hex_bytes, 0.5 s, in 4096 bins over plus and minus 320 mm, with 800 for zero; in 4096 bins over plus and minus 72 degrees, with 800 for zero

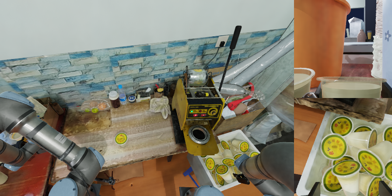R 533 903 227, -24 88 41, 86 0 51, 88. L -949 882 296, -95 -5 -32, -32 0 95, 82. Camera 988, -1 74 67, 100 2 0

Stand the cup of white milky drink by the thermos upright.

8008008008008008000027FF8048008008077FE86E
